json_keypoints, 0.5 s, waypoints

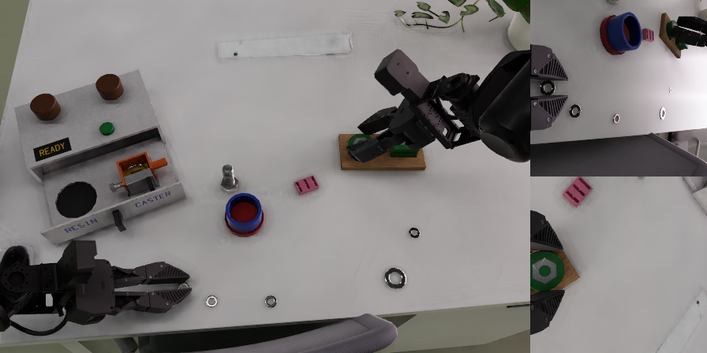R 594 -180 41, 31 44 -85, 82 -57 0, 49. L 350 161 19, 14 -81 -57, -99 -17 0, 18. Camera 147 37 767, 47 -4 -88, -8 -100 0
{"right": {"points": [556.7, -232.4, 142.3, 565.1, -160.4, 40.6, 622.0, -199.8, 40.9]}, "left": {"points": [333.0, 258.4, 87.2, 331.1, 158.0, 18.9, 368.6, 164.4, 19.0]}}

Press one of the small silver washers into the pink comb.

{"right": {"points": [548.2, -243.4, 128.2, 578.8, -175.4, 33.2, 601.3, -191.0, 33.2]}, "left": {"points": [332.3, 259.3, 85.8, 338.9, 160.7, 17.0, 358.6, 164.1, 17.0]}}
